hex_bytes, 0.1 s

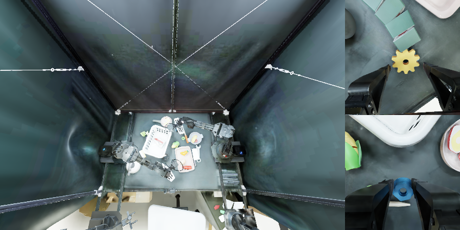R 59 1155 415, -24 97 -3, -32 -5 95, 23. L -21 1237 50, 10 99 8, 69 -2 -72, 60. Camera 1269, 2 90 44, 100 -2 0

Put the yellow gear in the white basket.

8B07EC7D27EC8197D1FFF8037FC80A808801802A99
